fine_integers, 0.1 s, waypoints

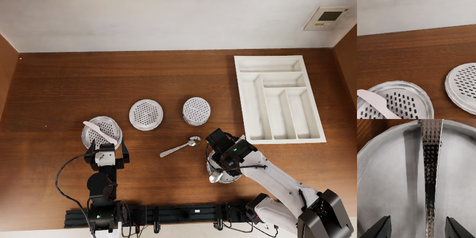R 183 -157 77, 13 -11 -99, -71 -71 -1, 41. L 245 270 168, 98 10 -19, 8 -99 -13, 93. Camera 35 45 931, 36 -3 -93, -3 -100 2
18307,-15662,7675,28391,-11818,2506,4092,24489,26989,16819,-23155,364,-18925,9320

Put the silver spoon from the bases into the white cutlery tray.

17649,-16475,6076,28342,-11837,2272,4006,24489,26989,16824,-23153,364,-18927,9320
